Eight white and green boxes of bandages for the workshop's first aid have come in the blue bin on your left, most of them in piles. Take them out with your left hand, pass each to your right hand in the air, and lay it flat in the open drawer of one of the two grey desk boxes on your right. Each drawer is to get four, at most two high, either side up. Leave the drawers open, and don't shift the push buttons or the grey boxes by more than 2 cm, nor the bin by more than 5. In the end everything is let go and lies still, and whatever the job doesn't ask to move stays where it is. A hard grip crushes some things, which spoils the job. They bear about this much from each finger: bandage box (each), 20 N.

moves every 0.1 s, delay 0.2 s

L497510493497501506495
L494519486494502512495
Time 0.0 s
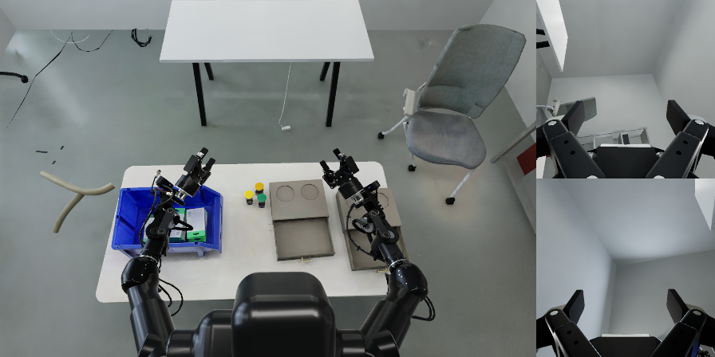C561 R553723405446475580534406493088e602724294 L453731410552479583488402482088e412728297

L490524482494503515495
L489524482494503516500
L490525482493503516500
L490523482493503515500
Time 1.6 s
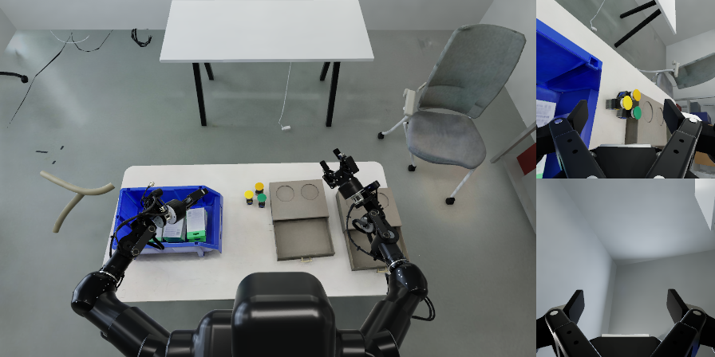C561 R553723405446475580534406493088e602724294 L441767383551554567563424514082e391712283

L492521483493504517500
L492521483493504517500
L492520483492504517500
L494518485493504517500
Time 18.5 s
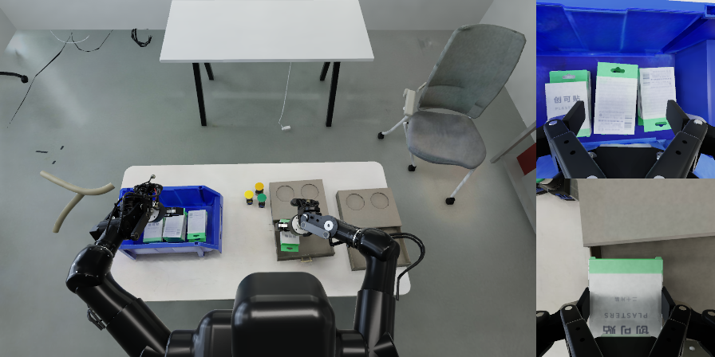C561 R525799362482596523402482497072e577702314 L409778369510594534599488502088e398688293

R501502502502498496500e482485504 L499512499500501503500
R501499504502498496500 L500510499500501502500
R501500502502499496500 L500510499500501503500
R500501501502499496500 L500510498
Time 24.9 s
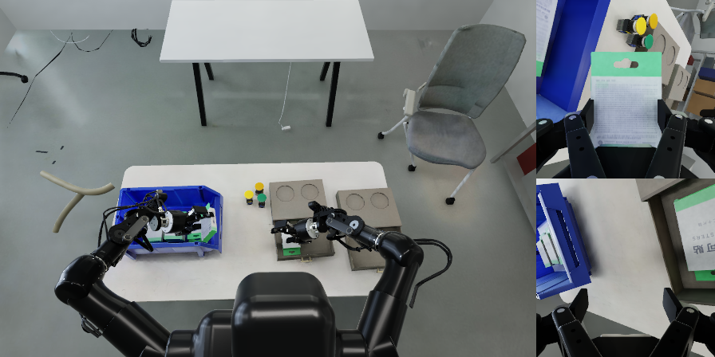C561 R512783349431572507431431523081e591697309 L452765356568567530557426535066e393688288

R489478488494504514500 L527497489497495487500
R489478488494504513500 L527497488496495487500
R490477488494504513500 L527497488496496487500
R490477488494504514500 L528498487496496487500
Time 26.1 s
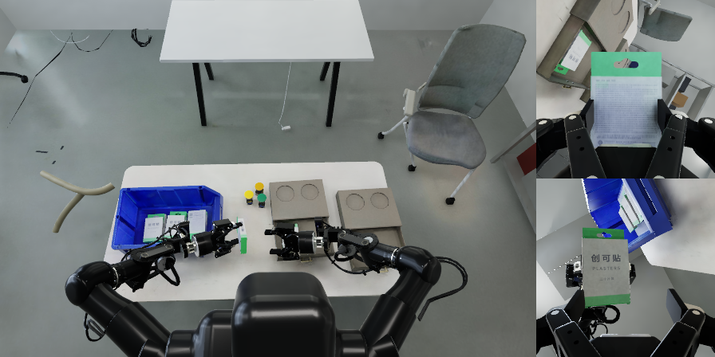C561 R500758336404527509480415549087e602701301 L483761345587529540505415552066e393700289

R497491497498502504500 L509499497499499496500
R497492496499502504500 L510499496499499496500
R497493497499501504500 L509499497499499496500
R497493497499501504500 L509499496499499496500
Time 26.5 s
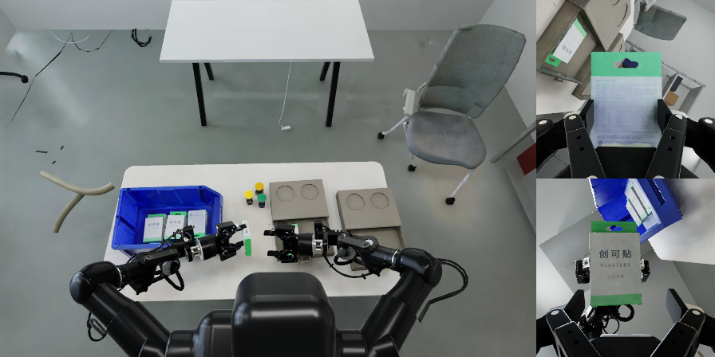C561 R498756334403522510486416552087e602702301 L486761343588525541499415553066e394703290

R497492497499501504500 L508499496499499497500
R497493497498501504500 L508499496499499497500
R499495499499501503500 L506499498
R500497499 L503500499
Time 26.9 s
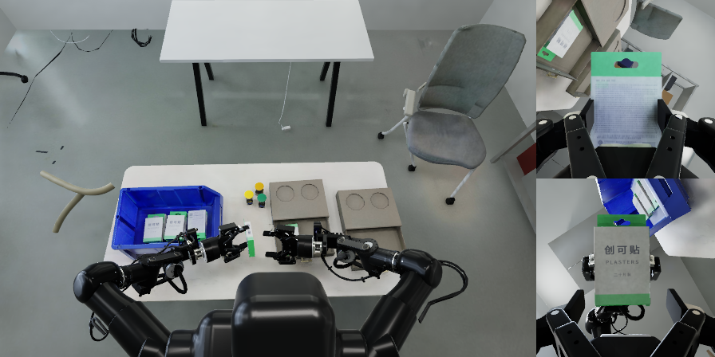C561 R497753333402517511491416554087e603703300 L489760342588521542494416554066e394705290

R500498499
hold
hold
hold
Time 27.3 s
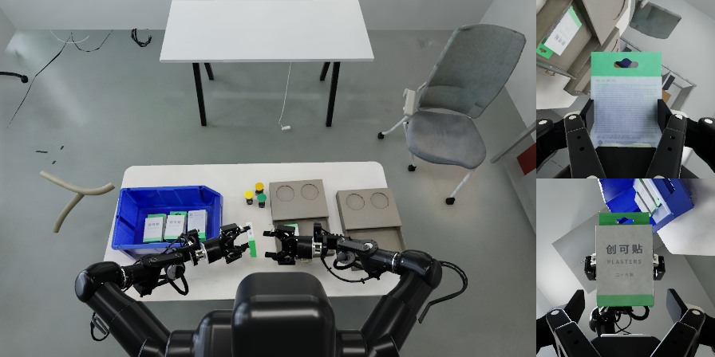C561 R497753333402516511493416554087e603704300 L490760342588520542493416554066e395705291

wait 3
R492501501501499500500
R486503502
R487503502501498500500
R490502502
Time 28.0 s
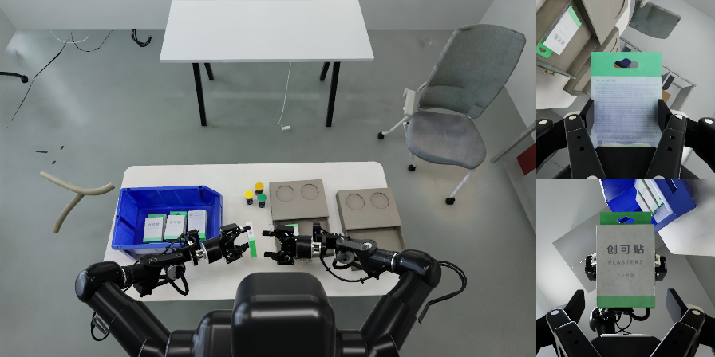C561 R496753333402515511493416554087e602704301 L490760342588520542493416555066e395705291

R490502502
R490501501
R491501501
R493501502
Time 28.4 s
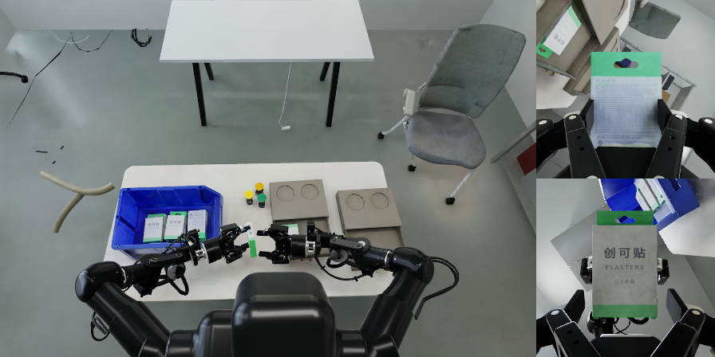C561 R491754333402515510492416553087e599706303 L490760342588520542493416555066e395705291

R493501502501499500495
R492501502501500500495
R494500501500500500495
R497500500500500500495
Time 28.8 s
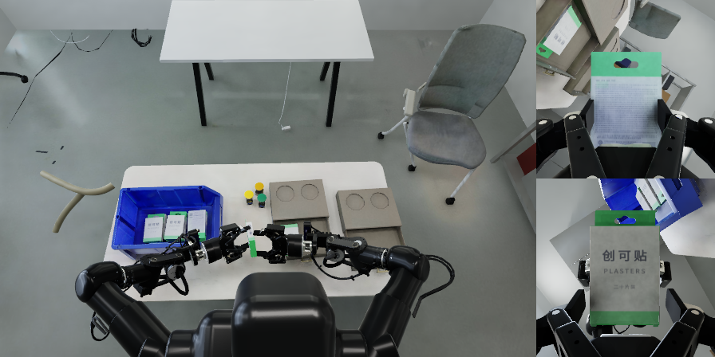C561 R489754334402515510492415553085e597707304 L490760342588520542493416555066e395705291

R498500500500499500495
R498500500500499500495
R499500500500500500495
R499499500500500500495
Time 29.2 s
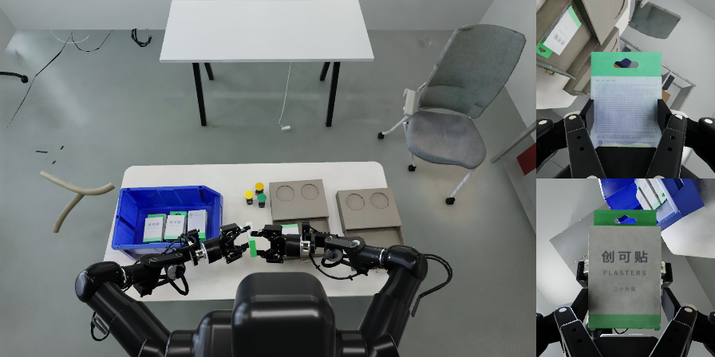C561 R488754334402515509492416553078e597707304 L490760342588520542493416555066e395705291

R499499500500500500495
R500499500500500500495
R500500500500500500495
R500500500500500500495
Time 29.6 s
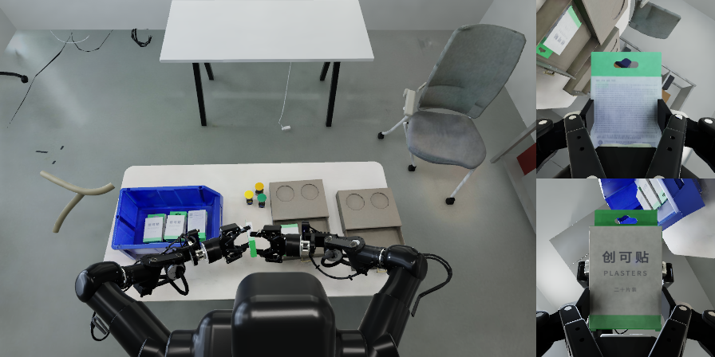C561 R488754334402515510492415553072e596707305 L490760342588520542493416555066e395705291

R500500500500500500495 L500499499500500500522
R500500500500500500506 L500499499500500500522
R511499499500500499500 L490498496500500500516
R523498498 L481496493
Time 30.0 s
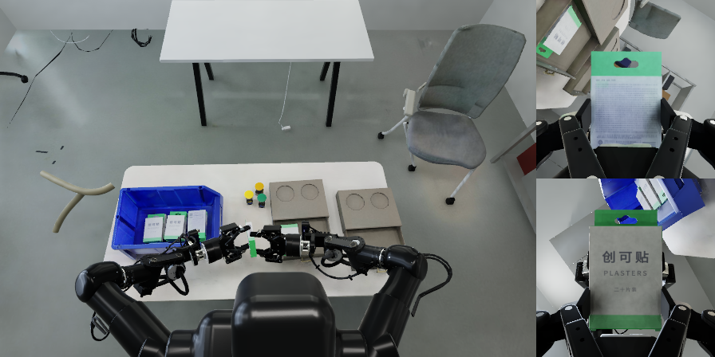C561 R488754334402515510492415553072e597707304 L490760341588520542493417555079e395705290

R529505501502499495500 L475499496500501505500
R528511504504498491500 L474502501501503509500
R525516507506498488500 L474502509503504512500
R524518509506498487500 L475505514503504514500
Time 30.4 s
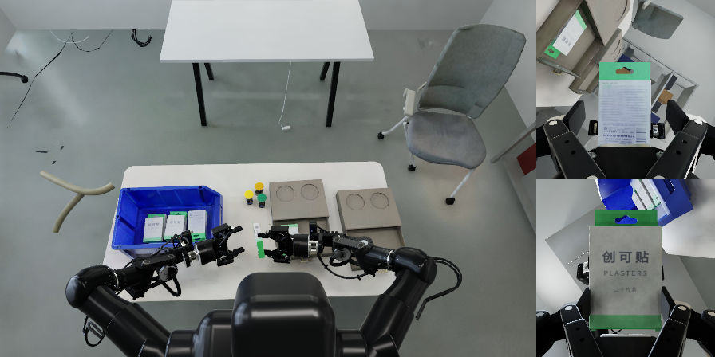C561 R495755333402519508487415551072e601704302 L484760339588523540497416555088e392702287

R523519510506497486500 L477505515503505515500
R523519510506497486500 L477504515503505515500
R523518510506497486500 L477504516504505515500
R523519509506497486500 L477504516503505515500
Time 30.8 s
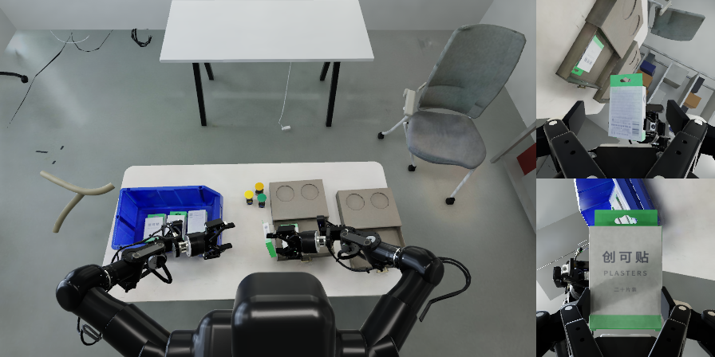C561 R504762336407536506470415543072e602699301 L474762343585539535517416552088e391695285

R523518509506497487500 L477505515503505515500
R523519509506498487500 L477505515503505515500
R523519509506498486500 L478507514503506516495
R523519509506497486500 L479508514503506516495
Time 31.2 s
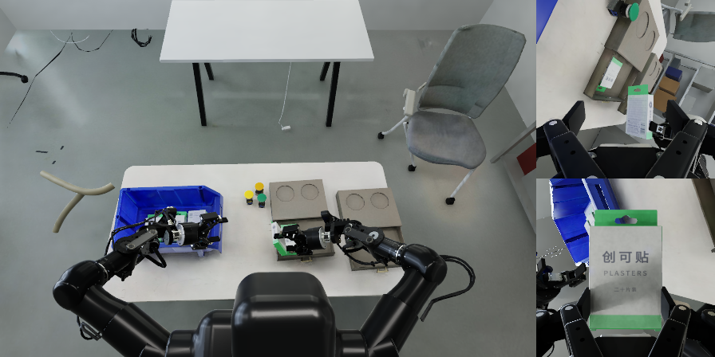C561 R513770339415553505452419534072e602696301 L465764349577555531538420547088e392691286

R523518509506497486500 L480510513503506516493e505498506
R523519509506497486500 L480511511503506516500e505500506
R521518508506496486500 L481512511503506515500
R522519508506496486500 L481514511503506516500
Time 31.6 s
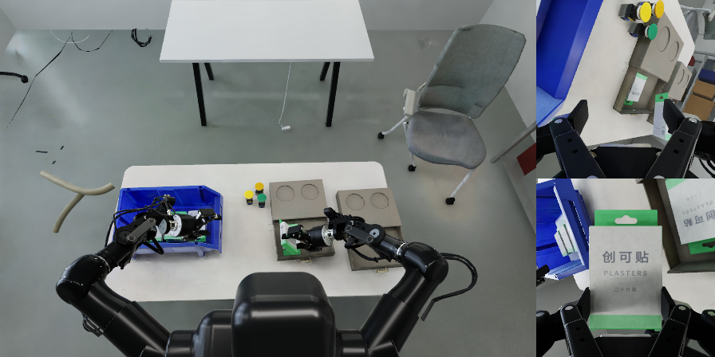C561 R522778342427568507435428525072e602693301 L456768354565571527559430540081e394689289

R522518508506497486500 L481515510503506516500
R522519508506497486500 L482516509503506516500
R521518507507496485500 L482517508502505516500
R521518506507496485500 L483518508502506516500
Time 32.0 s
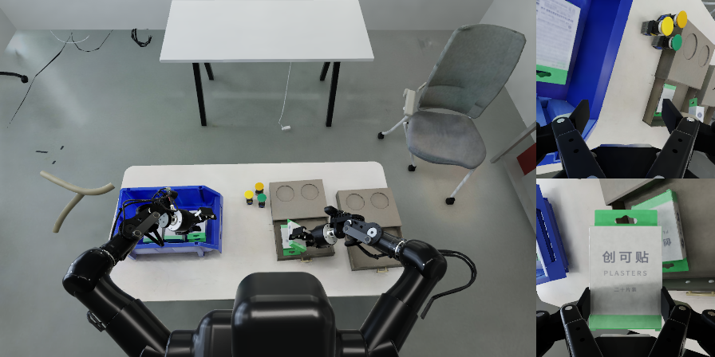C561 R531785346441580511421440515072e600692302 L448774358550583525576444532080e397688292

R521517506506496484500 L483518507503506516500
R521518505506495484500 L484519506503506515500
R520517505507495483500e493503505 L485520505502506515500
R520517504507495483500 L485521505502505515500
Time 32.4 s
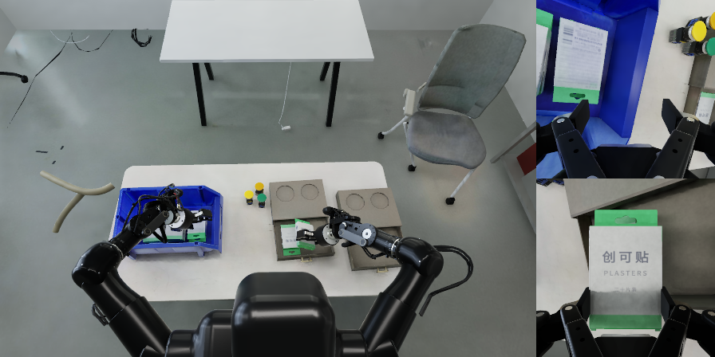C561 R540793349460590517409458505072e598691304 L441781361533591524589462524080e401688296

R509510501503497491500 L491514502501503509500
R508508500503498492500 L492512501501503508500
R511508502504498489500 L490513503501503509500
R510508501504497489500 L491514502501503509500
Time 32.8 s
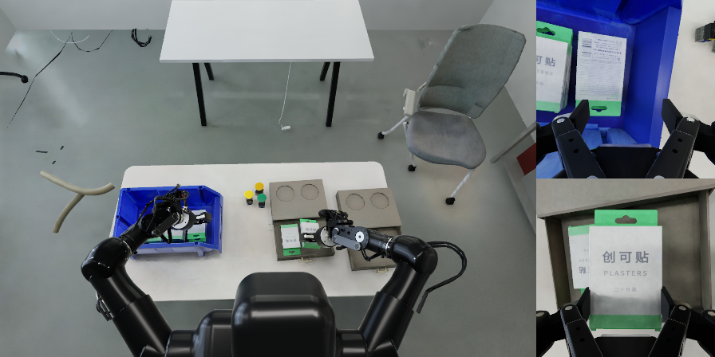C561 R547798351476594523403476498072e595691306 L436787362519595525596477517080e404690300

R505505500502497494500 L494509501501502506500
R504504500501498496500 L495507500500502505500e509497506
R505503501502498495500 L495508500500502505500e510496506
R505503501503498494500 L495506502501502505500
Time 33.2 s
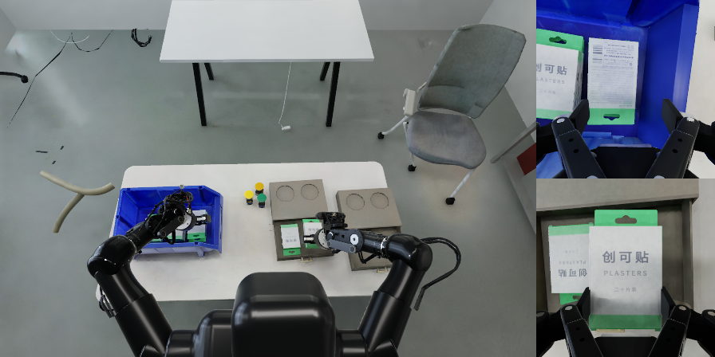C561 R550800352487595527401488494072e592691307 L433791363510596526598486514080e407691302

R504503500502498494500e488495506 L495506502501502505500
R504503500502499495500e486494506 L495506502501502505500
R504502501502498495500 L495507501501501505500
R503502499501498496500 L495505501500501504500
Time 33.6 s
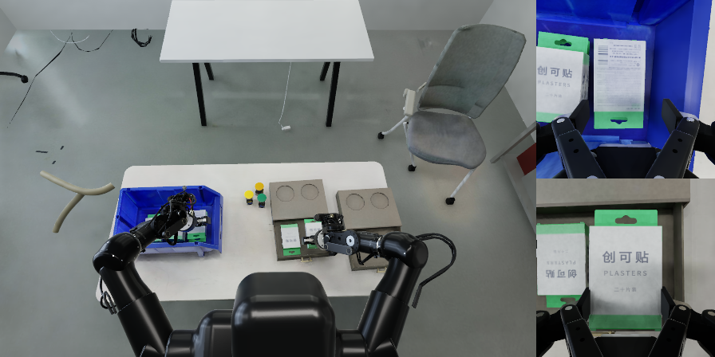C561 R552801352493595530400496492072e590691309 L431794364505596526599492511080e409691304

L497503500
L498501500
L498501499
hold
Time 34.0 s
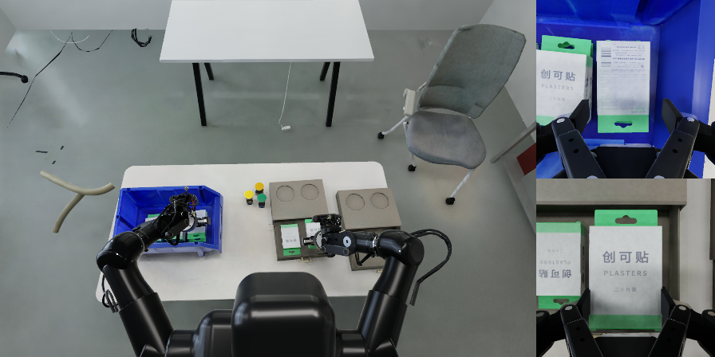C561 R553802352497595531400500491072e587690310 L430795364501596527599496510080e411691305

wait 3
R500503500 L500502500
R500506500 L500504500
R500509500 L500505501
R501509500 L500504502
R501509499e491501504 L500504502
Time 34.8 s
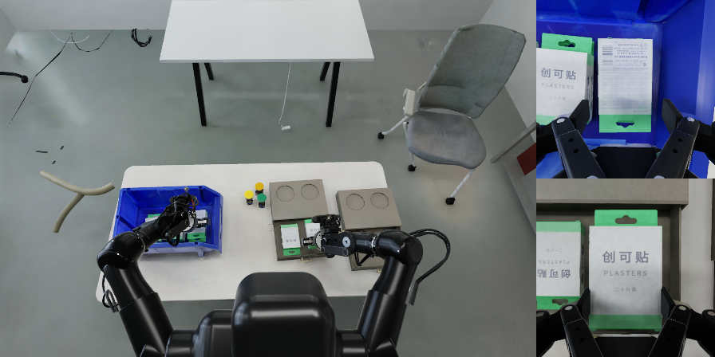C561 R553803352497595531401500490072e587691310 L430796364501597526599496510080e411692305

R501509499e490501504 L500504502
R501507501 L501504502
R500507502 L501504502
R501506500 L501503501
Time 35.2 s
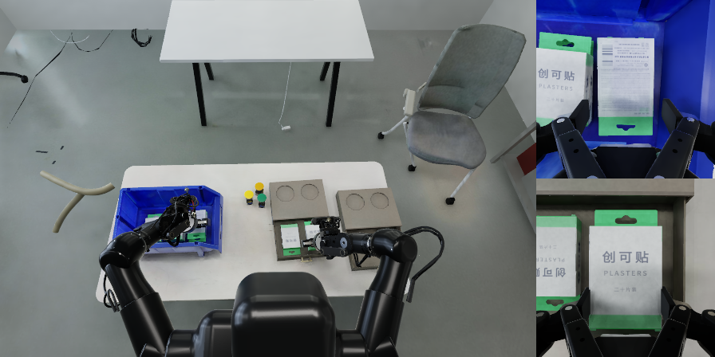C561 R553806352497595531401500490072e584692311 L430798364501597526599496510080e411693305

R500506499 L500503501e505498503
R501507500 L500504502e506498503
R501509500 L501503503
R501509500 L501503503
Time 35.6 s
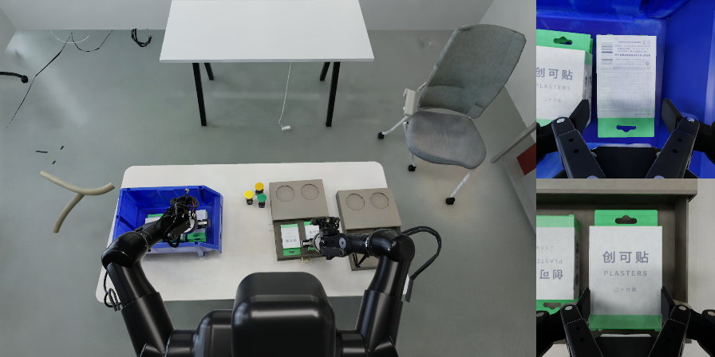C561 R553808352497595531401500490072e583694312 L430800364501597526599496510080e412694306

R500509500e493504503 L501504501
R500509500e493504503 L500504501
R501508500 L501504501
R501508500 L500505501
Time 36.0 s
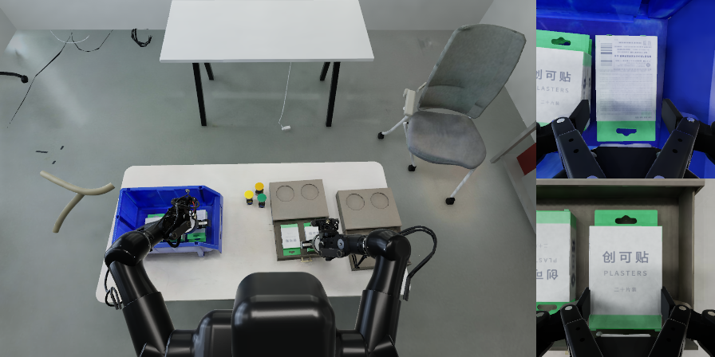C561 R553812352497595531400500490072e582696312 L430801364501597526599496510080e413695307

R501506499 L501503501
R500506500 L500504501
R500507500 L500506502
R501507500 L501506501
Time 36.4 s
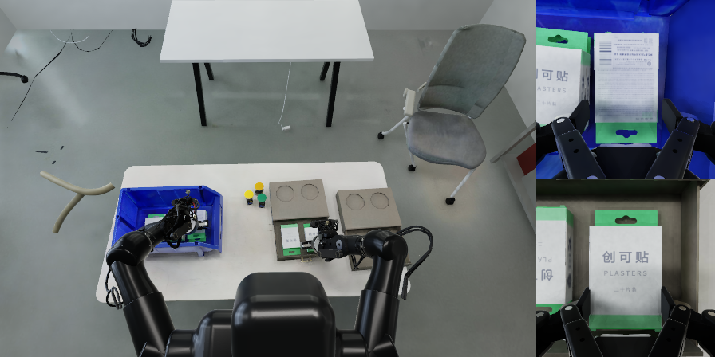C561 R553814352497595531400500490072e581697313 L430803364501597526599496510080e414696307

R501504500500501500514 L501504501
R501502500500501500509 L501503501
R500501499500500500506 L500503502
R500501499 L500503501
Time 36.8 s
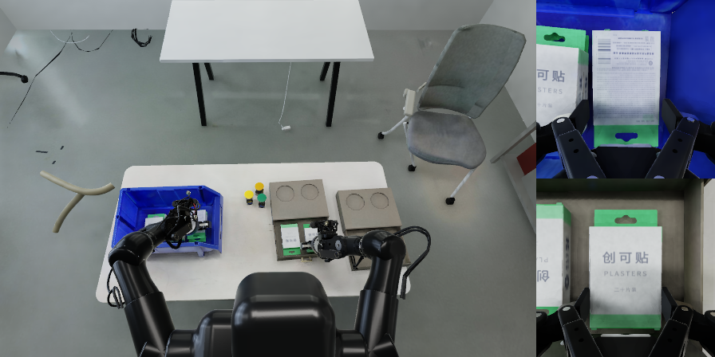C561 R553816352497595532400500490078e580699313 L430805364501597526599496510080e414697307

L500504501
L501504501
L501504501501500499495
L501503501501500499495
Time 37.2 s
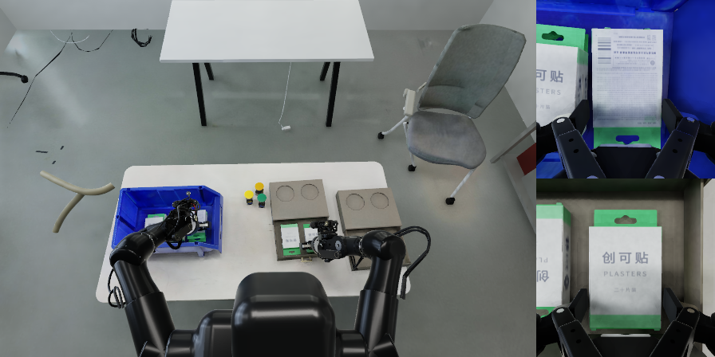C561 R553816352497595532400500490081e580699313 L430806364501597526599496510080e415698307

L500503501500500500495
L500502501500500500495
L501501501500500500495
L500501501500500500495
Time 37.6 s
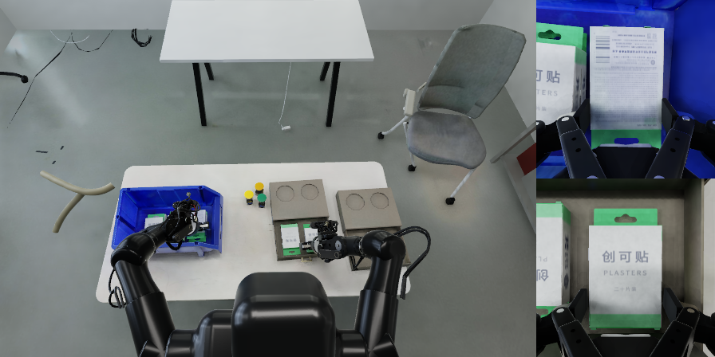C561 R553816352497595532400500490081e580699313 L430808364501596527599496510074e415699307

L500500501500500500495
L501500500500500500495
L501500500500500500495
L501500500500500500495
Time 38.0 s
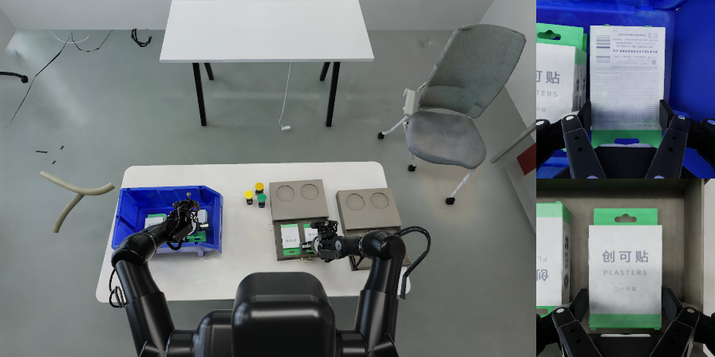C561 R553816352497595532400500490081e580699313 L430808365501596527599496510070e415700308

R500484500500501501500 L504480499499499497506
R500468500 L508460498499498494500
R498469503499502505500 L510453502499497490500
R494480503498503509500 L512459500498497488500
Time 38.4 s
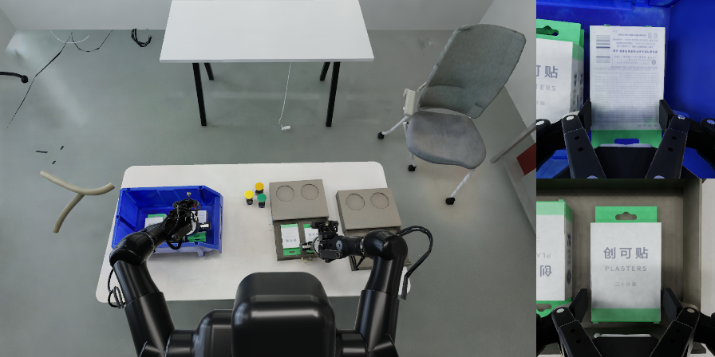C561 R553813351497595531400500491081e582697313 L431804363503597525599494510069e414697307

R496487502498504509500 L511467500498496488500
R495489501497504510500 L515468498497496487500
R494491501497505511500 L518468496496496486500
R497493503498505509500 L517472497498497488500
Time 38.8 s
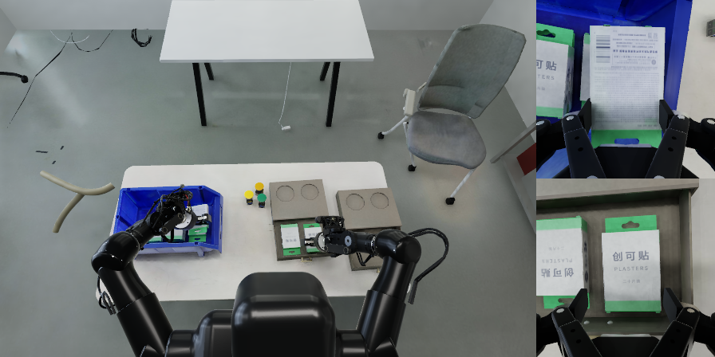C561 R551806351487595527401488494081e587691310 L436789362518596522596478516069e409688303

R496492500497505510500 L519476495498496488500
R493489499496505512500 L524477491496496485500
R492486499496506514500 L525479491496496486500
R491485499496506514500 L523482491497496487500
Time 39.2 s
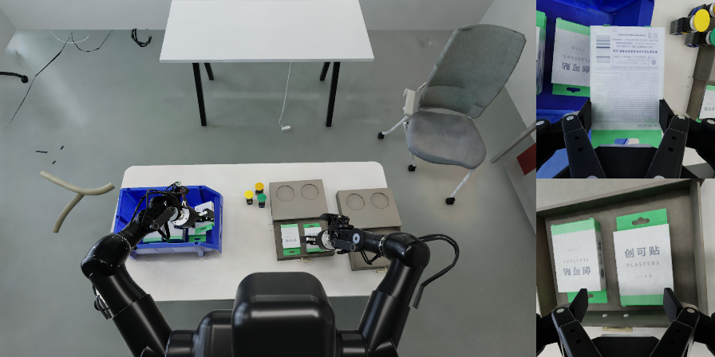C561 R548802350475594523404473501081e591690308 L445779360535592518590462522069e405685300

R491484499496506514500 L524484490497497487500
R491484499496506514500 L524485490497497487500
R491483498496507514500 L525487489496497487500
R490483498496507513500 L525489489496496487500
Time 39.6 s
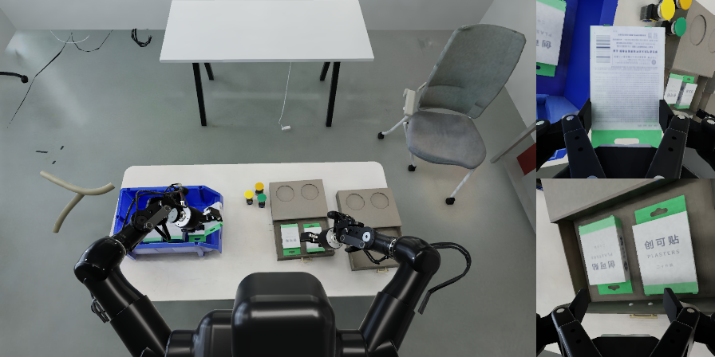C561 R544797348458588519411455511081e597690304 L455772356551584516580446528069e403684297

R489482497496506514500 L525490489496496487500
R488482496496505514500 L526491488497497488500
R489482496495506514500 L526491488497497488500
R488481496495506514500 L526491487496497487500
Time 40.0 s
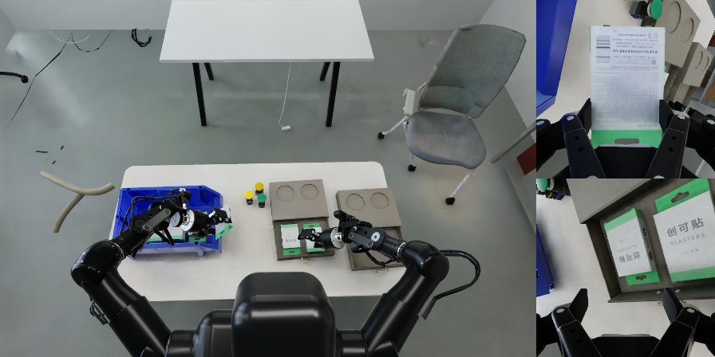C561 R539790347443580518423440521081e601690301 L466768352565575515567435535069e401685296

R489481495496505514500 L525491488496496487500
R489481495496505514500 L525492488496496488500
R488481495495506514500 L526492488496497488500
R488481496495506514500 L526492488496497487500e496514499
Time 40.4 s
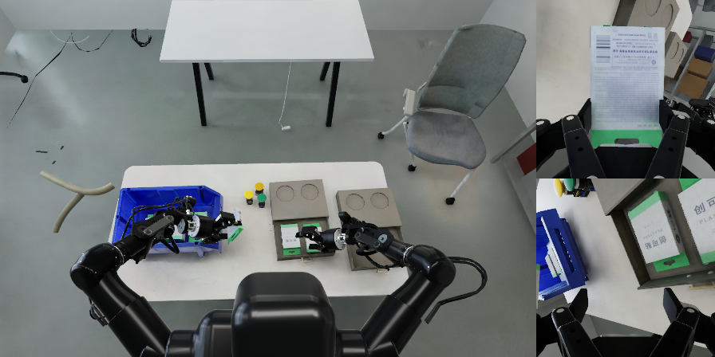C561 R534782345429568518438428531081e604691298 L477764347576563515553426541069e400688296

R488480495496505514500 L527492487496497487500e496515499
R488480495496506514500 L527492486496497487500
R487480495495506514500 L527492487496497488500
R488481495495505514500 L527492487496497488500
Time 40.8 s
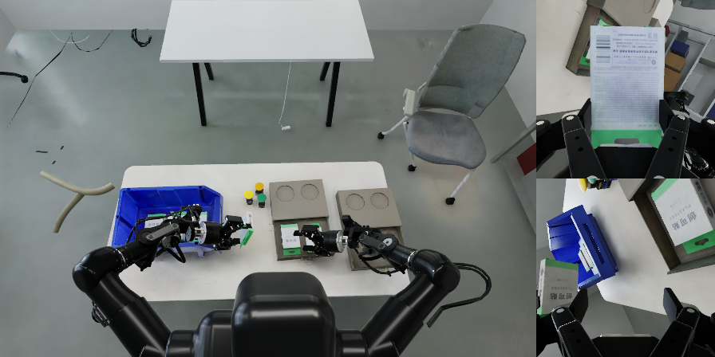C561 R529774343418554520456420541081e607693296 L488761343586549516537420547069e399693296

R488480495495505514506 L527491486496497487500
R488481495495506514506 L527492486496497487500
R493488497498503508505 L516496491497498493500
R494490497498502507500 L515496492498499494500
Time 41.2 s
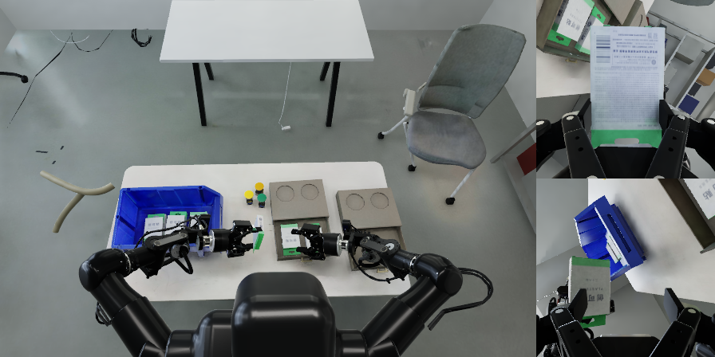C561 R524766341411539523476416549084e609694294 L499758338592534519520417552069e400698297

R493487498497503509500 L516494494498498492500
R492487497497504509500 L518495490497499492500
R496493498499502505500e505507494 L510498494498499496500
R497494499499502504500e505507493 L508497496499499496500
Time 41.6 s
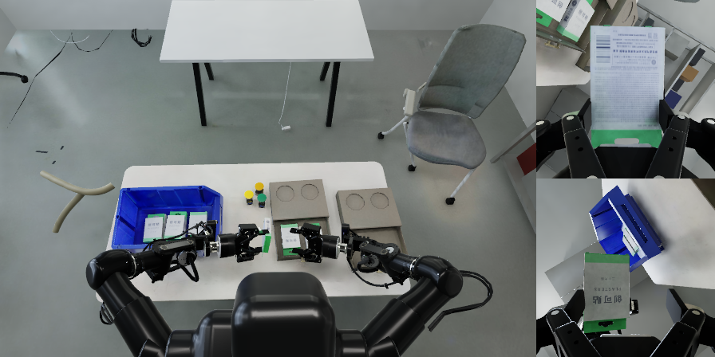C561 R521762339408529525488416554087e610696293 L505756335595525520510417555069e401702298

R497494499498502504500 L508496497499499496500
R496493499498502504500 L509497495499500496500
R497493499499501504500 L508496496499499496500
R497494499499501504500 L507497497499499496500
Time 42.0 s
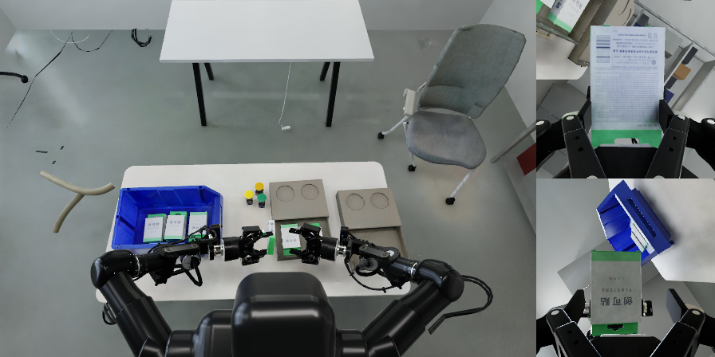C561 R519759338407524527495417556087e611698292 L509755334596520521504418557069e402705299

R497494499499502504500 L507497496499499497500
R496494499499502504500e504507494 L507497496500499497500
R498496500e504507494 L505497497
L502499499
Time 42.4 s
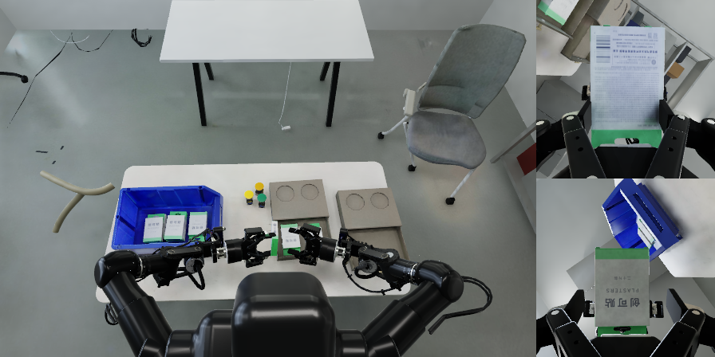C561 R518757338406520529500418557087e611699291 L512754332596516523500418558069e403707299

hold
hold
hold
R492500503501499501500
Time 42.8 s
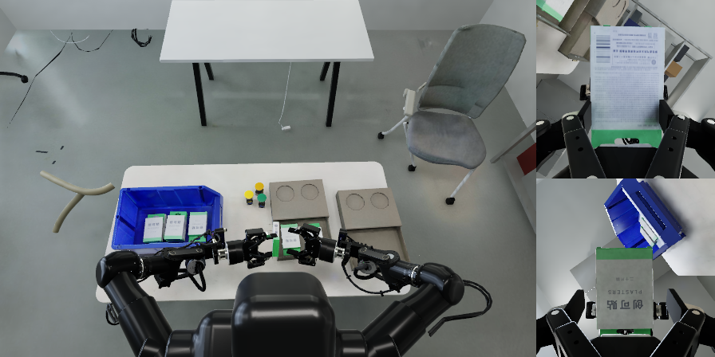C561 R517757338406518529502418557087e612701290 L512754332596514523499418558069e404708299

R486502505
R487502504501499501500
R490502503
R490502503
R490501503e498510501
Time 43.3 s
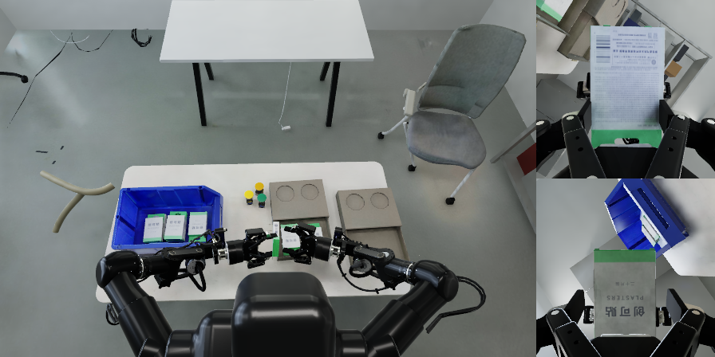C561 R514757339406517528502418557087e610703293 L513753332596514523498418558069e404708299

R492501503501499501500e498510500
R494501503
R493502502500500500495
R492501503500500500495
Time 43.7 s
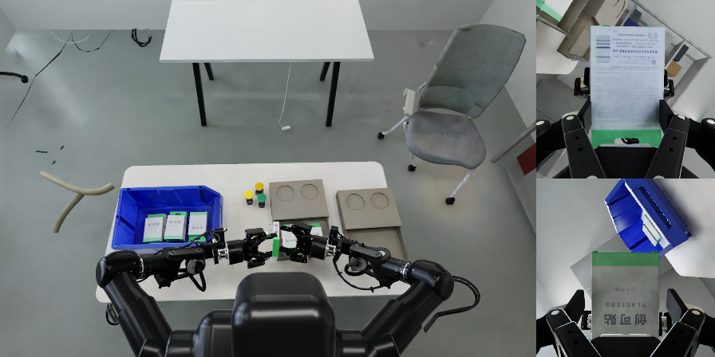C561 R510758340405516528502417556087e609706293 L512753332596514523498418558069e404708299

R493500502500500500495
R496500501501500500495
R498499500501500500495
R499499500500500500495
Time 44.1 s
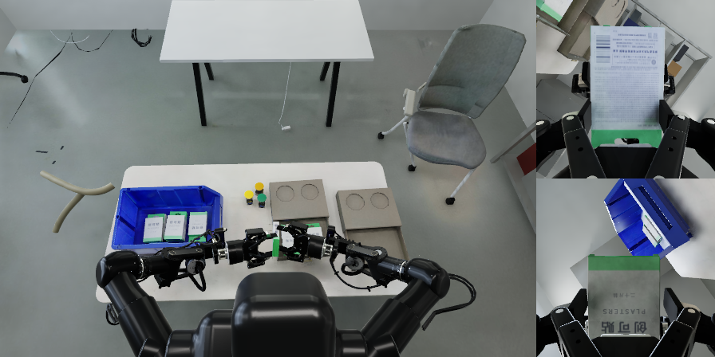C561 R508758341406517528502417556081e608707295 L512753332596514523498418558069e404708299

R499499500500500500495
R499499500500500500495
R499499500500500500495
R500500500500500500495
